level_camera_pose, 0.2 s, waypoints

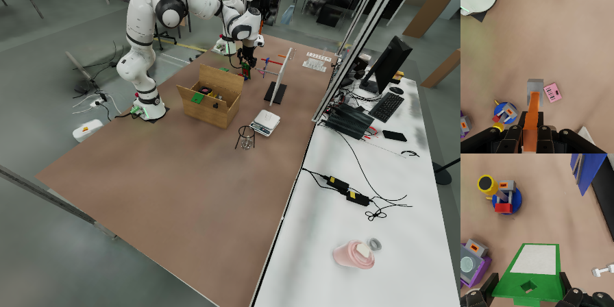R 149 662 1240, 1 97 24, 78 14 -61, 78. L 276 532 1635, 2 100 -9, 99 -1 12, 15. Camera 868, 5 81 59, 100 -7 0
R537665560501597524578514439078 L569633659502600491599499512015

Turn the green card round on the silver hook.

R537665559500597525555521419038 L569633659502600491599500512000
